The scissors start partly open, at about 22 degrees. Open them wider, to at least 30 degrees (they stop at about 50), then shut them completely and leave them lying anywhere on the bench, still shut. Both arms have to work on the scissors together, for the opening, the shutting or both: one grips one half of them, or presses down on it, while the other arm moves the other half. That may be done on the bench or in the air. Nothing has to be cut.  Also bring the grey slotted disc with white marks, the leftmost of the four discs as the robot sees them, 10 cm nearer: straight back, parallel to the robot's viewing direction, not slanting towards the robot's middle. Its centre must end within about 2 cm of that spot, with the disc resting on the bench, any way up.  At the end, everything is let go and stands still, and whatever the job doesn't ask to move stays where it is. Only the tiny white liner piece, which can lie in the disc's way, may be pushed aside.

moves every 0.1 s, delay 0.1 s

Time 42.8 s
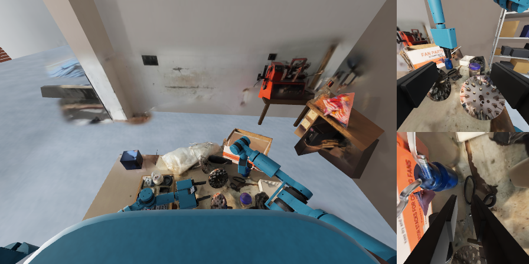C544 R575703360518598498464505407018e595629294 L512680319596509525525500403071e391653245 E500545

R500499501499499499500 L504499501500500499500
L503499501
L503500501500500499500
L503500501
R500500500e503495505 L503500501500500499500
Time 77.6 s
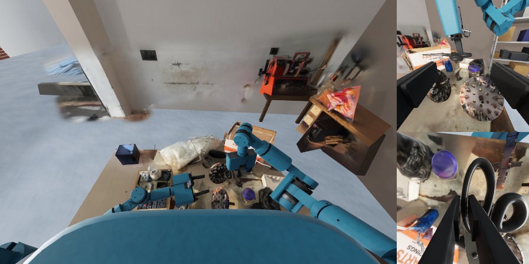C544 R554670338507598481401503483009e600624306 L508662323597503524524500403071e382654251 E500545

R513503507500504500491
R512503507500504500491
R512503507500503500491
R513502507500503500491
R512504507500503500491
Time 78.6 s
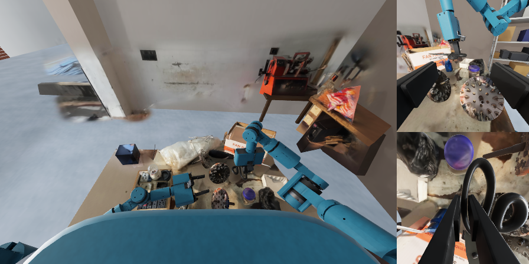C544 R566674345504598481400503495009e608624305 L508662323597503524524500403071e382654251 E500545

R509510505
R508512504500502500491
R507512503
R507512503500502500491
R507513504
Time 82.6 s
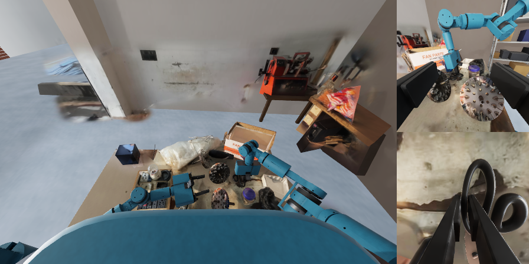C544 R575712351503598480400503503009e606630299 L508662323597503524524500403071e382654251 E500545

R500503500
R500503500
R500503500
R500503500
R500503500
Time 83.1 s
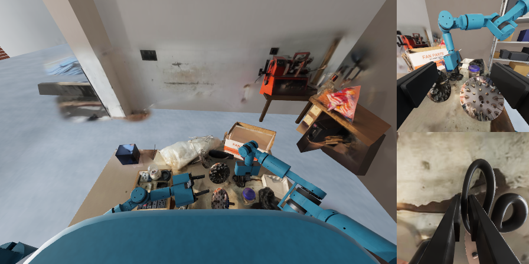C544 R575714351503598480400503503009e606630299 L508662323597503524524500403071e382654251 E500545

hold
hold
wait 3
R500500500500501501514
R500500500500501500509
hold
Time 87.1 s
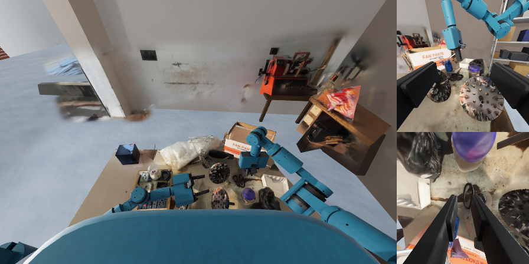C544 R575684346503598480400503503018e611628300 L508662323597503524524500403071e382654251 E500545

hold
hold
hold
hold
hold
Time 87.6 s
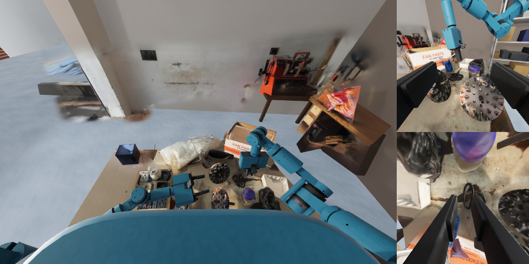C544 R575684346503598480400503503018e611628300 L508662323597503524524500403071e382654251 E500545

hold
hold
hold
hold
hold
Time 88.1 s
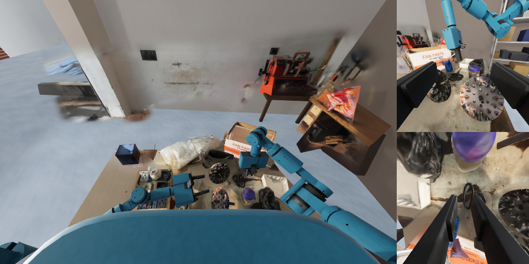C544 R575684346503598480400503503018e611628300 L508662323597503524524500403071e382654251 E500545

done
